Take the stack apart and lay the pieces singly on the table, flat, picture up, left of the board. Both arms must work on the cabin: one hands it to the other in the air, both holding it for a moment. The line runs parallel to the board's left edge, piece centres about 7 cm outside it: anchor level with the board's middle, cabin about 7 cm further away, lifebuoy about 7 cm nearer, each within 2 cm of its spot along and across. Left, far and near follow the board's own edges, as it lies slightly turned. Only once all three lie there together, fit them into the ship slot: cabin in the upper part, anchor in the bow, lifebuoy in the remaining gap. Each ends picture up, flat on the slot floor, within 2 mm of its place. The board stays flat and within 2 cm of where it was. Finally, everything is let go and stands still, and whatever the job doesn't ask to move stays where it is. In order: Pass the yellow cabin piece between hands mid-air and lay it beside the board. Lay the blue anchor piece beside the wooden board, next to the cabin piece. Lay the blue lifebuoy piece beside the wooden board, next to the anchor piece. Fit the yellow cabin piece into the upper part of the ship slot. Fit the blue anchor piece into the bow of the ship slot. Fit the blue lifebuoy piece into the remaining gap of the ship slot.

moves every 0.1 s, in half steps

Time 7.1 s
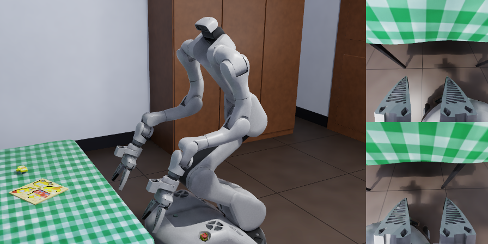C518 R406766776455586478456500590119e517661818 L459767672456587477456501590119e569661714 E500536

R500494500500496500500 L498492504500504500500 E502502
R499490502503494499500 L499482506499508502500
R503476504503484499500 L498458517500516504500
R502464501504476500500 L501440525502524505500
R499450511509470500500 L501418530502532505500
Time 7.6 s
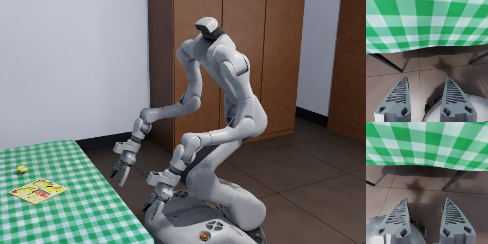C518 R406760776458587475445498584119e514661825 L457756676450585484468498595119e575659709 E500536

R500442513510466498500 L499404533501538507500
R492434516510462498500 L498398535500540509500
R491434513509462500500 L501398534498540508500
R491432513511462501500 L502398537499540506500
R494434513511460501500 L499398533501538507500
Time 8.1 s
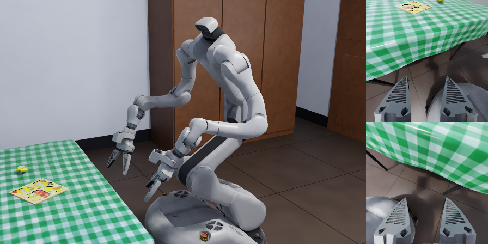C518 R406744778469590469421494561119e500658844 L456730686441581505502496600119e584650692 E500536

R491432513509462500500 L498398530500538509500
R490432515509462500500 L499396533498540508500
R491432513511462501500 L496396536498540508500
R489430513511460501500 L491396536499540511500
R488430512509460500500 L487406536499540511500
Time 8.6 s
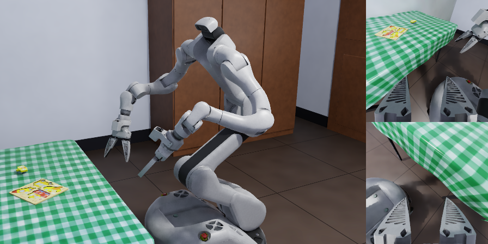C518 R407730780480592467406492534119e482648859 L455707695440576525533496594119e586639676 E500536

R487428513509462500500 L486414538499540511500
R488430512509462500500 L482426531499538511500
R488430510508462502500 L482438527498534508500
R484430510508462502500 L486454520499528506500
R485432508509462500500 L487462518499522506500
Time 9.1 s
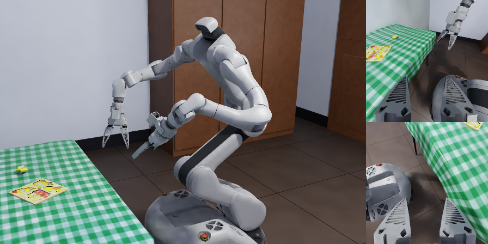C518 R407714782493595469400493500119e466631868 L452690704445571543561499579119e581629665 E500536

R471434506510462503500 L490476511500514504500
R462436501507462504500 L494484508499510502500
R448436492505462503500 L498494504
R441436489508464502500e436464462
R426438475506464501500e420438454
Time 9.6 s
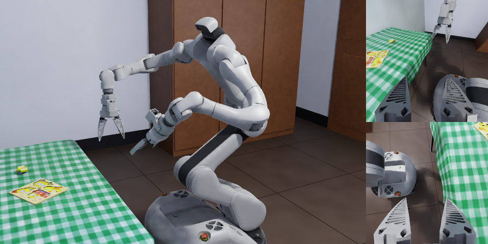C518 R401702783507597479407498463119e451619863 L450686706447571547566501575119e578627662 E500536

R402430468504462504500
R392426465503464508500
R390422461501464507500e418404431
R403428461501472507500e434416434 Le501490494
R414434462498478508500 Le501490494
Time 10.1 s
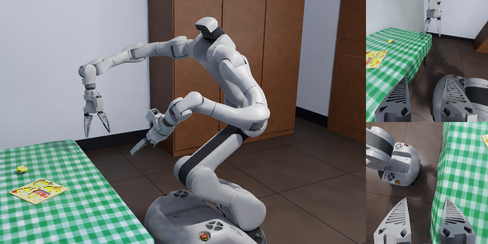C518 R383692779512598486421501439119e435602850 L450686706447571547567500574119e578626662 E500536

R447458472497486505500 L498502495
R472478484501490503500 L498500499
R492492494
R496492494
hold
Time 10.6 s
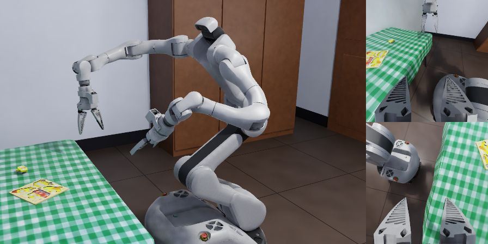C518 R378688776511599487425499434119e431598844 L450686706447571547567500575119e578626661 E500536

hold
hold
B505501501
B510502501
B515503500
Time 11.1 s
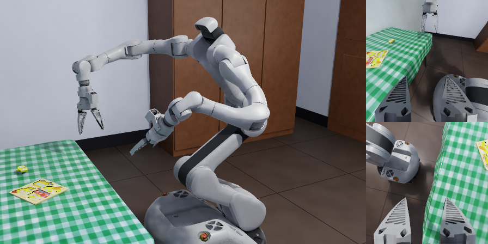C518 R378688776511598487425500434119e431598844 L450686706447571547567500575119e578625661 E500536

B518504500
B520505500
B521505500
B521506500
B522506500
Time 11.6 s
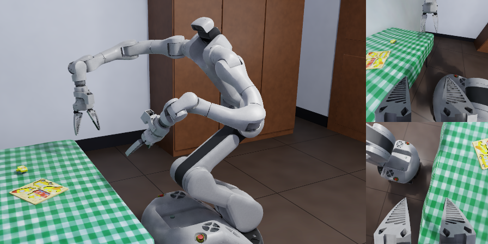C518 R373688773511598487425500434119e426598841 L445686703447571547567500574119e573625658 E500536

B522506500
B522506500
B522506500
B521506500
B521506500
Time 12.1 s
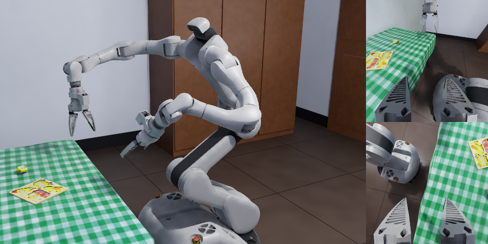C518 R368688768511598487425500434119e421598837 L440686698447571547567500574119e567625654 E500536

B521506500
B521506500
B521506500
B521506500
B522506500
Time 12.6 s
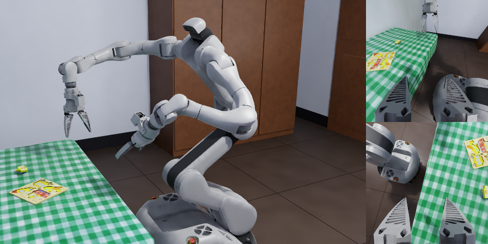C518 R363688764511598487425500434119e416598833 L435686694447571547567500574119e562625650 E500536

B522506500
B522506500
B522506500
B521506500
B521506500
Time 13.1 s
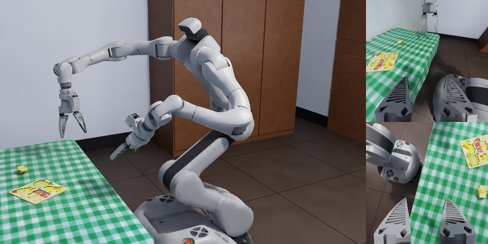C518 R357688761511598487425500434119e410598829 L429686690447571547567500574119e557625646 E500536

B521506500
B521506500
B522506500
B522506499
B522506499
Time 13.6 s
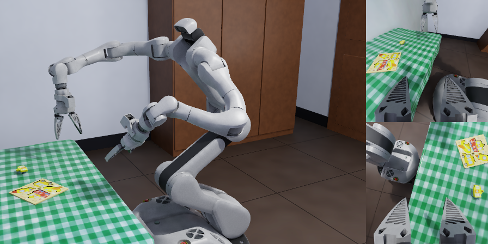C518 R352688757511598487425500434119e405598825 L424686687447571547567500574119e552625642 E500536

B522506500
B521506500
B521506500
B521506500
B521506500
